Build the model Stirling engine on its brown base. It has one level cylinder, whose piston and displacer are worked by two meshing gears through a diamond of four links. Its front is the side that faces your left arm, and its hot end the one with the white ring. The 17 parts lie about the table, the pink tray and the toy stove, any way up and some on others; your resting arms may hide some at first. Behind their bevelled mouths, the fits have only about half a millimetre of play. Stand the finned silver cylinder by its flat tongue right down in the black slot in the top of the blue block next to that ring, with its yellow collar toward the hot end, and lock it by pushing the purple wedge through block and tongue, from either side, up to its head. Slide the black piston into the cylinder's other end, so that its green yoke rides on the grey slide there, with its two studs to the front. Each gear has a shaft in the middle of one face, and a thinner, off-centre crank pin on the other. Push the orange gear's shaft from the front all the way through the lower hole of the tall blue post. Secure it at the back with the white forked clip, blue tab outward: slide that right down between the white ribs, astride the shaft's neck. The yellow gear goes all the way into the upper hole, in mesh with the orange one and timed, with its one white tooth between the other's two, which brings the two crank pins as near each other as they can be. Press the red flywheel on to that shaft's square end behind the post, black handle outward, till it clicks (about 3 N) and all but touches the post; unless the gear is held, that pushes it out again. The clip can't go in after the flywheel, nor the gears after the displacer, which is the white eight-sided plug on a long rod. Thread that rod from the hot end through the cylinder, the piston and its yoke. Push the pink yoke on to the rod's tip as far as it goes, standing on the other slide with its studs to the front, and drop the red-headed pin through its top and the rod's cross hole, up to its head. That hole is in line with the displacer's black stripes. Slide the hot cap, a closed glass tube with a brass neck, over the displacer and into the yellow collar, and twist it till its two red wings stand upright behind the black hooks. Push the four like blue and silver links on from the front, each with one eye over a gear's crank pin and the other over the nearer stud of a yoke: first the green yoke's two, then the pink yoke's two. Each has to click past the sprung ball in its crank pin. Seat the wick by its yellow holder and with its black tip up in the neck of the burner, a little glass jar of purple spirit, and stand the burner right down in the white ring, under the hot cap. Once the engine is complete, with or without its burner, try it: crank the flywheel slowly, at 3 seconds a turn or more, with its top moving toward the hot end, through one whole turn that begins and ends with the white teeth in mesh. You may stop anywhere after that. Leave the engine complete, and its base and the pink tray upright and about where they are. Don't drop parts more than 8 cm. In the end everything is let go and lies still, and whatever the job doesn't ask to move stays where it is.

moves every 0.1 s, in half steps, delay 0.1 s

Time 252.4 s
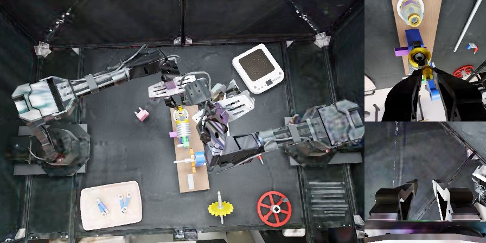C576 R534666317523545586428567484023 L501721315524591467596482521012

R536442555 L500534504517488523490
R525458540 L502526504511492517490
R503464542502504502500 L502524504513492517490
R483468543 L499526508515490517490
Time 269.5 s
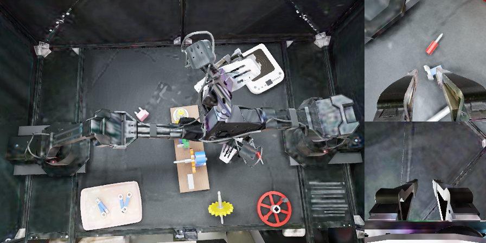C576 R535653331525544586428568486023 L565751287573567488459530414024

hold
L500504502492490501500
L498512506482480505500
L498516506473474508500
L496520506473472508500
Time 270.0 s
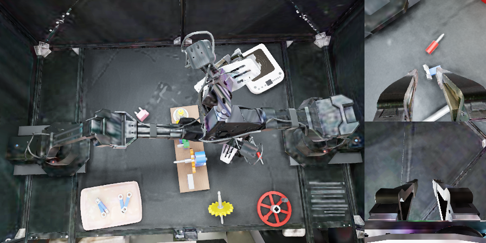C576 R535653331525544586428568486023 L565752287573568489465523409023

L497518508473472508500
L497516510473472508500
L503518508482480507500
L509516509488486503500
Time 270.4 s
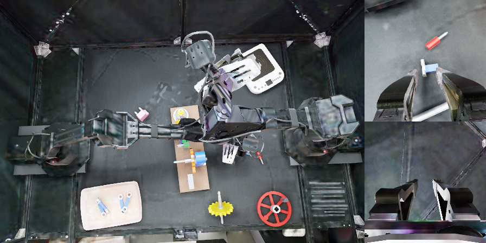C576 R535653331525544586428568486023 L564756287571570489480505402023

L514512505492490501500
L514502507494492500500
L514500505
L516500505
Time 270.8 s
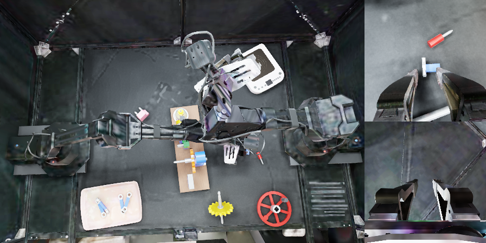C576 R535653331525544586428568486023 L565760287570571490486500401023

L518500503
L514496503
L510492503
L508490505
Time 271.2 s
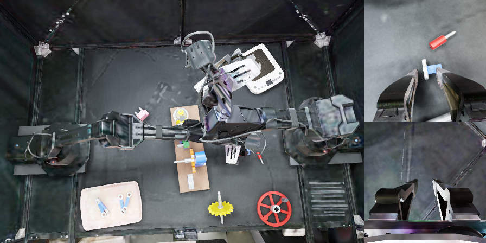C576 R535653331525544586428568486023 L567762288570571490486500401023

L506488502
L506490502
L508488503
L504492502
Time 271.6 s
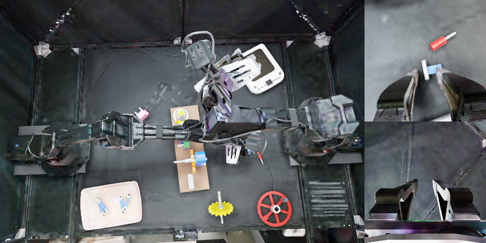C576 R535653331525544586428568486023 L567761288570571490486500401023

L502496502
hold
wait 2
L500498502500500500476
L500500502500500500476
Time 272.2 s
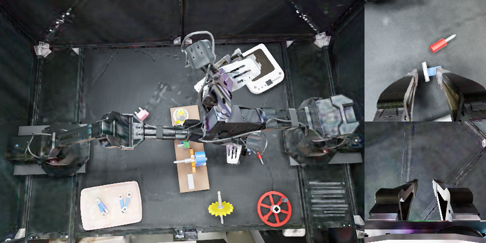C576 R535653331525544586428568486023 L568761288570571490486500401017

L502498502500500500489
hold
hold
hold
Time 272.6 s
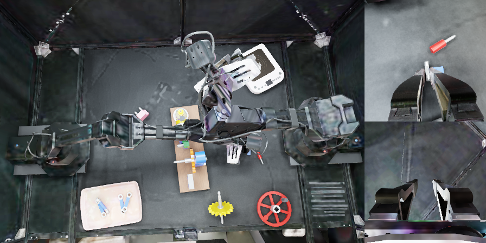C576 R535653331525544586428568486023 L568760288570571490486500401004

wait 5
R495508488495488492507 L500470500
R490514475487476485507 L500440500
R486520465483466481500 L494438500488494503496
R487522457481462481500 L492438499478488507496
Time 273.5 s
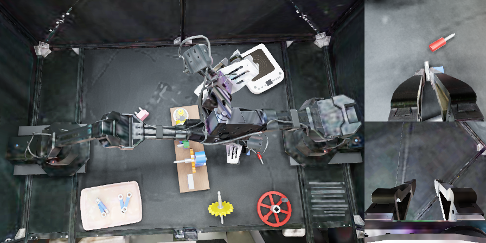C576 R533655329521547586434571477029 L567759287568572489487498401004

R491522457481460481500 L488452501469484510496
R493524455481460481500 L484466507467482514496
R495526456481462481500 L486470507465482514496
R495530454481462481500 L484474505463482514496
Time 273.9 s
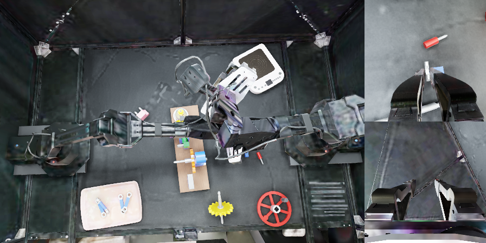C576 R531658322507554584451575456029 L564756286563576482497479402004

R497532452481460481500 L484476501463484514496
R499532450481460481500 L484476499465484514496
R502534446481460481500 L484474499463484516496
R504534446483460481500 L484476495463484516496
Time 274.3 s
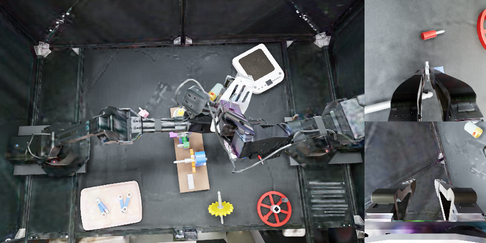C576 R531664315495563577472574438029 L561755284557577471510458410004

R508536446483460481500 L484478493463486516496
R508540444483460481500 L484480495463486516496
R510542443483460481500 L482480495463486518496
R512542443483460483500 L482484493463486520496
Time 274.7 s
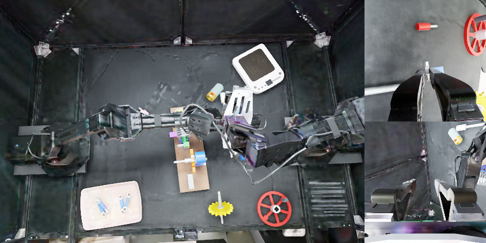C576 R532670306485571569496569428029 L558752282552575459524441423004

R516544441483460483500 L482484493463488520496
R520546441481460481500 L482484493463490520496
R522550439481458481500 L482482493461490519496
R524554439483458483500 L482480495461490519496
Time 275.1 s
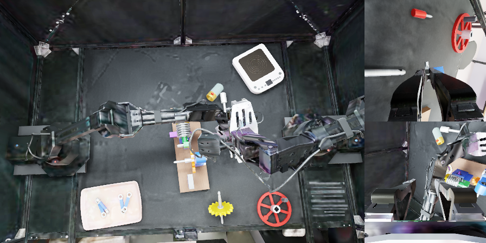C576 R534677296478580557521560423029 L555749279547570446537429440004

R524564445483460485500 L482476495461490517496
R523574451483462483500 L482474495461492517496
R516556467487474487500 L488482497473494512496
R509532483492486493500 L486480499473496512496
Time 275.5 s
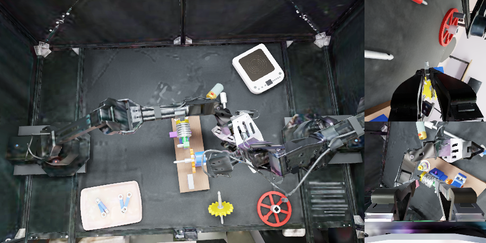C576 R538687288474586543543551425029 L552745278543561434548422460004

R505514490496494496500 L486472497467496514496
R503508492 L482466499461496517496
R502508494 L482464503459496519496
R500508494 L482458505459496517496
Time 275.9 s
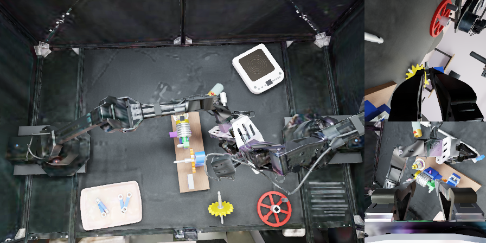C576 R539689287474587541546548426029 L550740276539551424557421477004

R502506496 L482456503457498517496
R500506496 L482452507457500517496
R500506498 L479452509457500517496
R500504498 L479446515457502515496
